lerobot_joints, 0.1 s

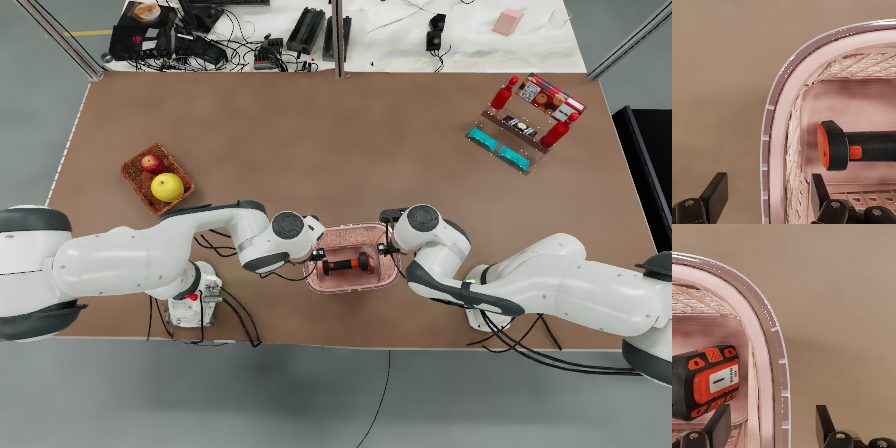R joints 34 -33 48 -160 31 133 46, 85 -179 159, 2 0 -100, 12 -99 0, 61. L joints -34 -21 -51 -151 -23 136 -71, 51 118 161, 0 -1 -100, 10 -100 1, 62. Camera -183 7 1174, 34 1 -94, 2 -100 0
{"right_j1.pos": 33.7, "right_j2.pos": -33.4, "right_j3.pos": 47.9, "right_j4.pos": -160.5, "right_j5.pos": 31.3, "right_j6.pos": 132.9, "right_j7.pos": 45.9, "right_grip.pos": 69, "left_j1.pos": -33.9, "left_j2.pos": -21.0, "left_j3.pos": -51.4, "left_j4.pos": -151.3, "left_j5.pos": -23.5, "left_j6.pos": 135.7, "left_j7.pos": -71.5, "left_grip.pos": 70}

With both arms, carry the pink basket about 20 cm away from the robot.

{"right_j1.pos": 32.2, "right_j2.pos": -30.0, "right_j3.pos": 49.0, "right_j4.pos": -159.9, "right_j5.pos": 30.8, "right_j6.pos": 134.8, "right_j7.pos": 46.0, "right_grip.pos": 24, "left_j1.pos": -31.3, "left_j2.pos": -17.3, "left_j3.pos": -54.1, "left_j4.pos": -150.5, "left_j5.pos": -21.2, "left_j6.pos": 137.6, "left_j7.pos": -74.3, "left_grip.pos": 24}
